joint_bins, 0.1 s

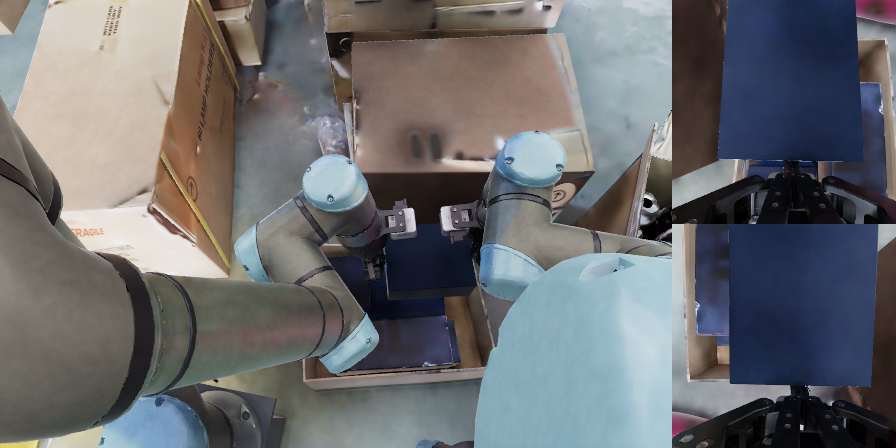R joints 86 -79 137 -148 -90 74, 392 -139 290, 0 1 -100, 98 22 0, 2. L joints 44 -77 143 -166 -96 -149, 352 37 286, 4 -19 -98, -97 -22 0, 0. Camera 81 -4 1058, 39 16 -91, 18 -98 -9

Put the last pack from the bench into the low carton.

128 135 129 119 128 128 6 128 137 128 119 128 128 0
